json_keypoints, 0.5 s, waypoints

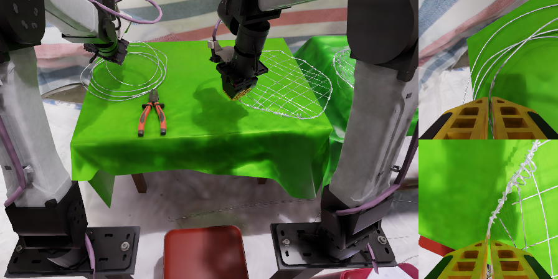R 338 -77 60, 7 10 -99, 53 -84 -5, 2. L 519 264 69, 72 25 -64, -11 -88 -47, 3. Camera -136 12 473, 63 -4 -78, -3 -100 3
{"right": {"points": [330.4, -88.8, 179.0, 332.4, -67.6, 60.4, 344.3, -86.4, 59.3]}, "left": {"points": [432.2, 234.2, 146.6, 517.7, 254.4, 64.1, 520.2, 274.6, 74.8]}}

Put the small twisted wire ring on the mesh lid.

{"right": {"points": [334.5, -12.1, 184.2, 343.8, 8.4, 66.0, 355.3, -7.9, 65.7]}, "left": {"points": [467.3, 271.5, 189.4, 552.3, 294.5, 107.2, 554.0, 312.2, 116.3]}}
